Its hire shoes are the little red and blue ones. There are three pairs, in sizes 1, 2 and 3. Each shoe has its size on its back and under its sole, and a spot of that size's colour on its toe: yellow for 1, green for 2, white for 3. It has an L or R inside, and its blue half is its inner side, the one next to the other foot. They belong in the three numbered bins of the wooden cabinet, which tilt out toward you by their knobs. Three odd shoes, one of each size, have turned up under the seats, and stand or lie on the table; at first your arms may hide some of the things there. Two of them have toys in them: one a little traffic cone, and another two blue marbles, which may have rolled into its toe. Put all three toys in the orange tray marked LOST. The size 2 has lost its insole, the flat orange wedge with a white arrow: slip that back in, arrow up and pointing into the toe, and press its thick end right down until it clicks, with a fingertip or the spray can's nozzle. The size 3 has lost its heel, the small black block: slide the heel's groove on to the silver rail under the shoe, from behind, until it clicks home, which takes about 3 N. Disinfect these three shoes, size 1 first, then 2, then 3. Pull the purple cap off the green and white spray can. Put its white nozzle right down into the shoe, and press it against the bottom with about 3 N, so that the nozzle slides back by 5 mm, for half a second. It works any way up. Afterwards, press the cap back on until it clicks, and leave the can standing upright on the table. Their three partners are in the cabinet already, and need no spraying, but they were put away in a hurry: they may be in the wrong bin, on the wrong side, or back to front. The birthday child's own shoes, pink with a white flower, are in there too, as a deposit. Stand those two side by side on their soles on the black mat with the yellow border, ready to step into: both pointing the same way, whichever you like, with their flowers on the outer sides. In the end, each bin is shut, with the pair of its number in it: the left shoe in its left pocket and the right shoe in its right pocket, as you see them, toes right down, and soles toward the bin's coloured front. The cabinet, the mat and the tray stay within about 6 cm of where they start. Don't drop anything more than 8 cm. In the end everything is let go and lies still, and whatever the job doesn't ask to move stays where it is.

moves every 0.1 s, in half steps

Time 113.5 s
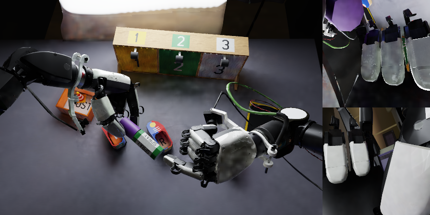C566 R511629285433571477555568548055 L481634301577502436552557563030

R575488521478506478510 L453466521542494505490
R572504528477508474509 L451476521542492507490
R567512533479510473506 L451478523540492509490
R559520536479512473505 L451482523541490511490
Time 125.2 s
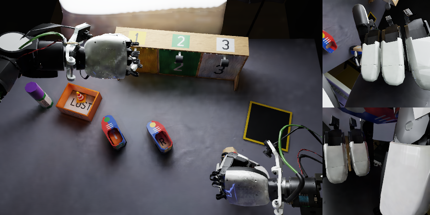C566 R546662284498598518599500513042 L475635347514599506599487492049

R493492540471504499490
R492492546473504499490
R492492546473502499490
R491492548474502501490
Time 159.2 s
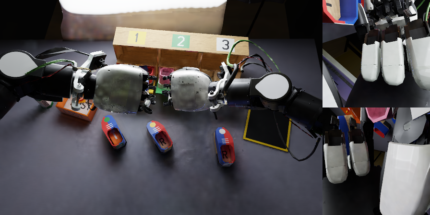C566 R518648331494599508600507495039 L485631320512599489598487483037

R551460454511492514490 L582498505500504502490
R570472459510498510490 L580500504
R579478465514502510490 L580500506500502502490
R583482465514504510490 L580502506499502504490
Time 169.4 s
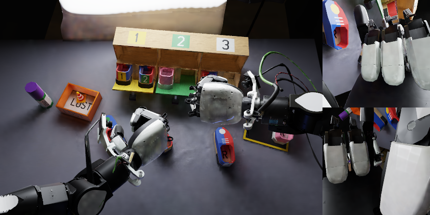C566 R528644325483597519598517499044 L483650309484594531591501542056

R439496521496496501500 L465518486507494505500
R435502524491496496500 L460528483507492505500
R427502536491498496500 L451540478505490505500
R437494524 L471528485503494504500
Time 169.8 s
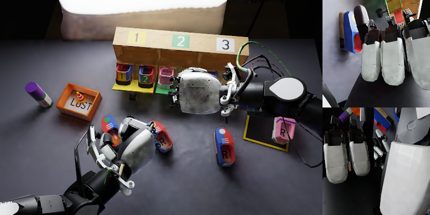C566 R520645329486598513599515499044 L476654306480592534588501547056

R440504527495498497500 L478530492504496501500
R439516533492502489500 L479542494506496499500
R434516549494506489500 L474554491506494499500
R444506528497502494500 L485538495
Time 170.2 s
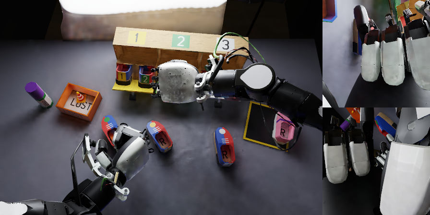C566 R511647336492599508600509496044 L471662304479591537587500549056

R460518528495504493500 L496528499
R476532533494508489500 L500524502
R486534543496510489500 L498524502
R485526527497506492500 L500522500
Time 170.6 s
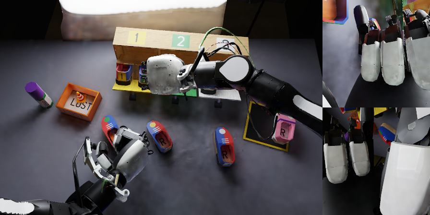C566 R505652343499600505600502491044 L471667304479590537587500550056

R487524519 L502522500
R495524517 L500522502
R501522516 L500522500
R504518511 L500516500
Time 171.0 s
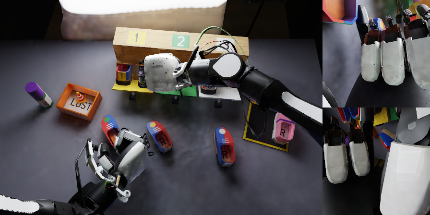C566 R504655346499600505600501491044 L471670304479590537587500550056

R502514510 L500508500
R502514510
R504516511
R504516511
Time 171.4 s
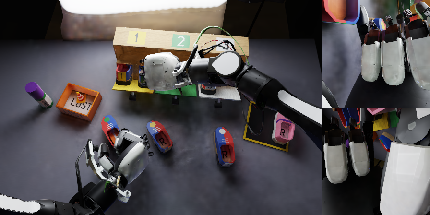C566 R504657348499600505600501491044 L471671304479590538587500550056

R502514510
R501510504500502498474 L500500500500500500462
R500506500500502498474 L500500500500500500462
R500504498500500500481 L500500500500500500473
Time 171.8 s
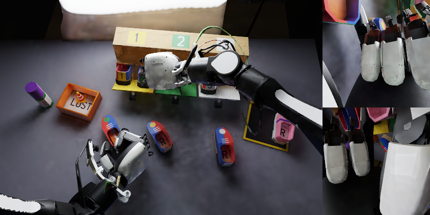C566 R505658349500600505599501490039 L471671304479590538587500550037

R502504500500500500486 L500500500500500500486
R504504501500500498486 L500500500500500500486
R502504502500500498486 L500500500500500500486
hold
hold
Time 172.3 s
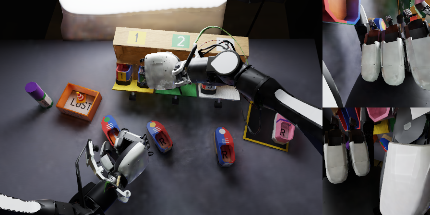C566 R504658349500600505599501490039 L471671304479590537587500550037

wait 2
R500484476
R501464451
R497464452499498504490
R499452439502496510490 L501464504498500502490
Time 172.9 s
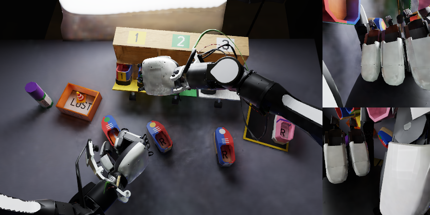C566 R504654342500600505600500490039 L471671304479591537587500550037

R501438425504494511490 L503428506497500505490
R519420417511486518490 L513394514489504506490
R536410428519482527490 L524378520485508505490
R569432453520494521490 L529396523486512501490
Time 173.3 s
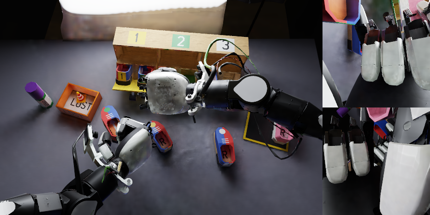C566 R504641327486598513599514502038 L474653306477593529588508547037

R590456467515504514490 L531420523491512494490
R588468472514506510490 L531436525491512494490
R560482481507504505490 L519460515495508497490
R558488481507504503490 L523468516497510494490
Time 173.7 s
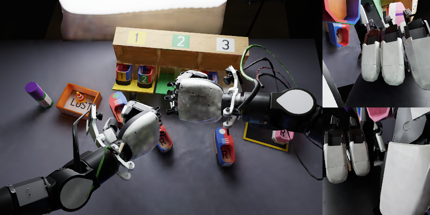C566 R518636323481596521598519501038 L480643310482595525592507540037

R565488480511506506490 L529468523495516495490
R579488473511508506490 L540458531495520493490
R562496485506508501490 L521470525499512496490
R565500488508510499490 L521478525497512496490
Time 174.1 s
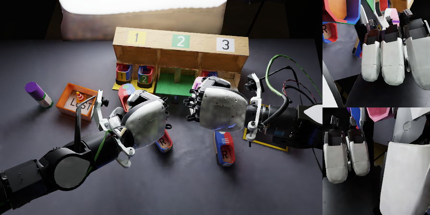C566 R529635320480593529598522499038 L485638314488597522595505530037

R571500487512512498490 L531478527495518495490
R577504476510512498490 L543472535495522493490
R558504485506510497490 L525482524497514494490
R559508487505510495490 L525492524493514495490
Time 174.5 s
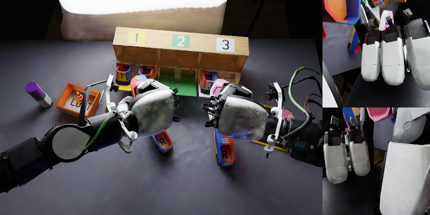C566 R540636318483592536598521494038 L491635318494598520598503518037

R565510488509512494490 L532496529489518496490
R573518478507512493490 L542492541489522496490
R554512486503510493490 L528494530493514497490
R553518488504510491490 L523504526491512497490
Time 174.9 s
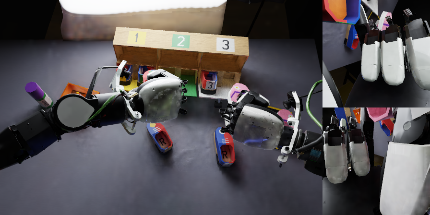C566 R551640316490590542598517488038 L497635324497599513600502507037

R555522490508512488490 L525514528485516497490
R566538482503514485490 L531516537481518497490
R545524488503510491490 L521508527489512498490
R535530490503508491490 L514520522487510498490
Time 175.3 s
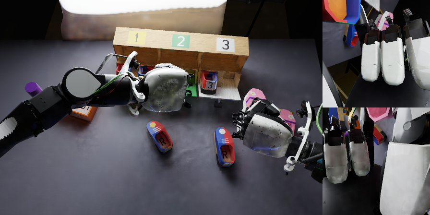C566 R561645314500589545598509481038 L501638328499600505600501498037

R535540494506512491490 L511536518482514499490
R541554489502512489490 L510544523480514502490
R524546485499506492490 L507532515486510501490
R511536492501506496490 L504512509494504499490
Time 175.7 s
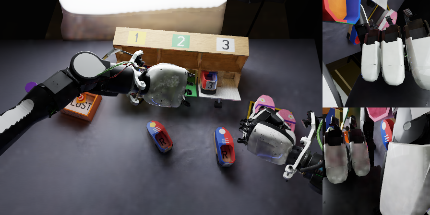C566 R568654313511587548596502473038 L503645331499600493599500489037

R508530499506508497490 L503502504
R504532499504506497490
R499530496502504498490
R500522498
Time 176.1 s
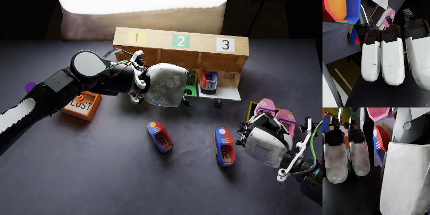C566 R570659312516586549595500470038 L503645331499600492599500489037

R500516500504502499490
R503512504
R502512502502504500490
R502510502504504499490
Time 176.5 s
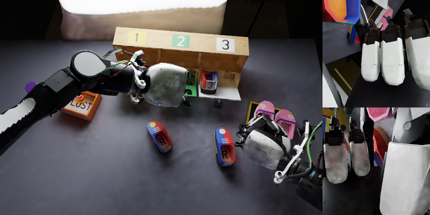C566 R571663312518585550595499468038 L503645331499600492599500489037

R500508502
R498504502
R499498504
R501494506
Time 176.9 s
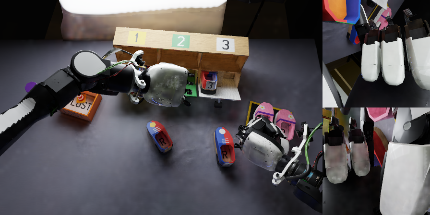C566 R571664312518585550595499468038 L503645331499600492599500489037

R501494504
R501494504
R501494504
R500496502
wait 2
R498512502500502500490 L499518508
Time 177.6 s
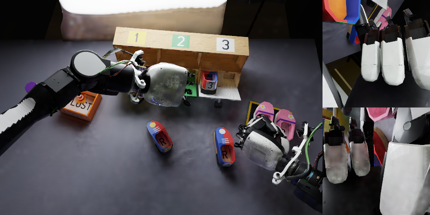C566 R571664312518584551595500467038 L503645331499600492599500489037

R496526503 L501538518
R494532501 L502546532
R493530497 L504544536
R498518498 L503526526
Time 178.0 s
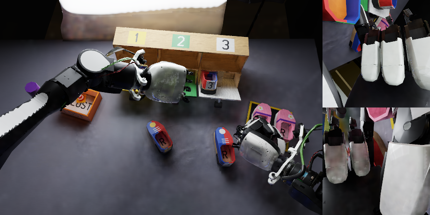C566 R570668313518584551594500466038 L503651337499600493599500489037

R500508500 L504518524
L506520521
L503522526
L501518518
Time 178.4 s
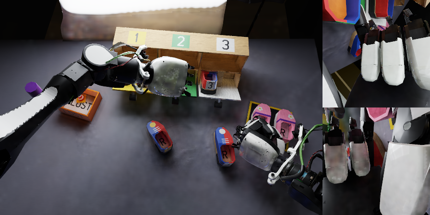C566 R570669313518584551594500467038 L505654342500600493599499490037

L503514514500496502490
L504512511501494504490
L504510511499494504490
L506510511499496504490
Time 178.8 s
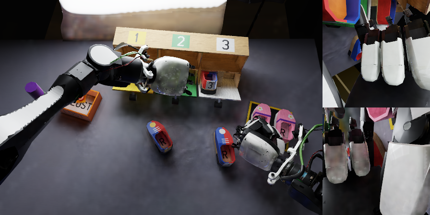C566 R570669313518584551594500467038 L505656344498600493600501492037

L504508513501494504490
L506508511501494504490
R500500500500500500516 L503504508500496502517
R500500500500500500516 L503502504500498500517
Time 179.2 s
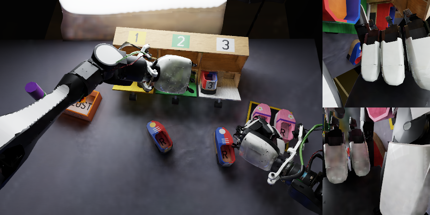C566 R570669313518584551594500467040 L506657346497600493600503495039

R500500500500500500512 L500502500500500500513
R500502498500500500507 L498502500500500500507
R500502498500500500506 L498502498500500500505
R500502500500500500505 L498504498498500500505
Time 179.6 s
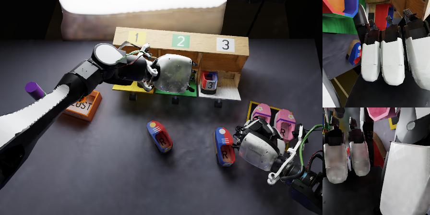C566 R570669313518584551594500467044 L506657346497600493600502495043

R500500500500500500505 L498504498
hold
hold
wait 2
R500466500 L497482484
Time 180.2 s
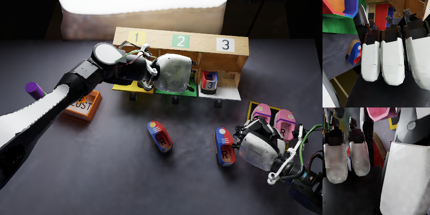C566 R570669312518584550594500466044 L506657346497600493600503495044

R500434502 L492464469
R484408491510490498500 L487448453499506496500
R472398479518482499500 L480442449499510492500
R456434459512480500516 L458466469497510492500
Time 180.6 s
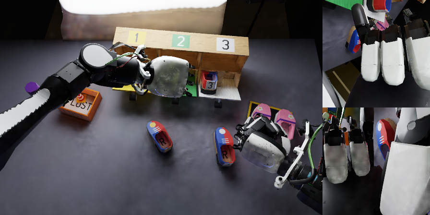C566 R566654309514581557597501475045 L504648338500600491600499491044

R451468452504482501516 L444490492497508494500
R451486452500482502513 L438500507
R470494469498488500509 L456504506
R475504476498492500506 L473508509500500500500
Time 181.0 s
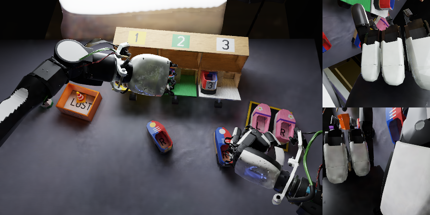C566 R557651302507580559599502485055 L494647339501600491599498489044

R478508480498492500505 L486512513
R476510478496490501505 L488514510500502500500
R476510478496492501500 L488512510
R478510482498494500500 L489510508
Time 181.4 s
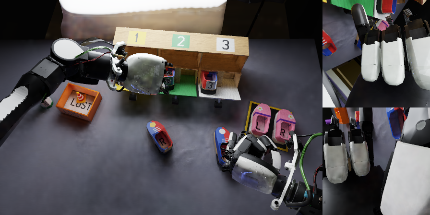C566 R554652299504581559599502490056 L491649341501600492599498488044

R483508485498494502500 L493508507
R485508486496494503500 L495508505500502500500
R486506488 L495508505
R488506490498496500500 L495508505
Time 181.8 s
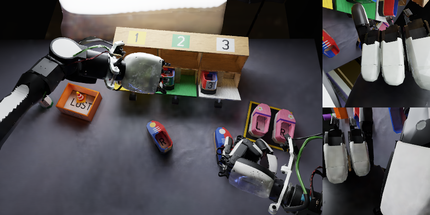C566 R552654297502581558600502493056 L490650342501600492599498487044

R485506486 L495506505502500500500
R490504492 L498504502
R493504495
R497502496
